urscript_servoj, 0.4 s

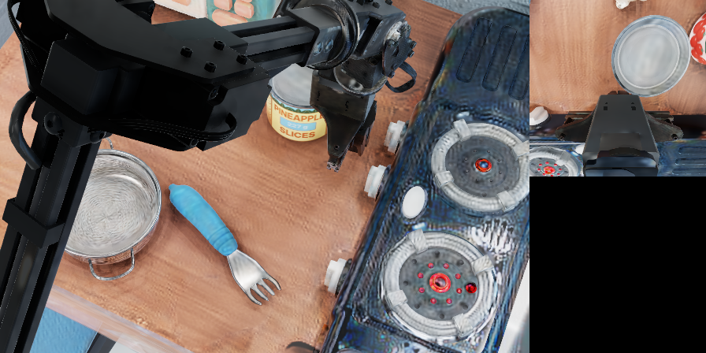R joints -9 38 0 4 50 -108, 387 -64 30, 1 1 -100, 100 9 1, 0. Camera 22 -177 666, 41 22 -88, 47 -88 0
servoj([-0.1616, 0.6611, 0.0079, 0.0759, 0.8787, -1.8770])
rq_move(255)

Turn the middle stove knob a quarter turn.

servoj([-0.2080, 0.6634, 0.0050, 0.0740, 0.8754, -1.9035])
